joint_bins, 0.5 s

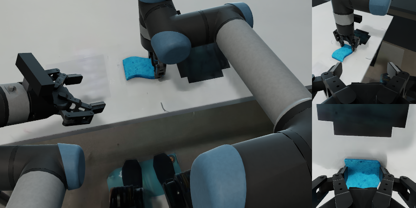R joints -174 -51 69 -108 -90 91, 726 -48 18, 0 0 -100, -100 -8 0, 55. L joints -189 -85 116 -159 -134 35, 551 126 207, 34 -76 -56, -89 -46 8, 85. Camera 142 57 860, 48 -9 -87, -18 -98 0

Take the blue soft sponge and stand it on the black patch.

128 122 139 124 128 128 50 129 148 123 95 114 122 255
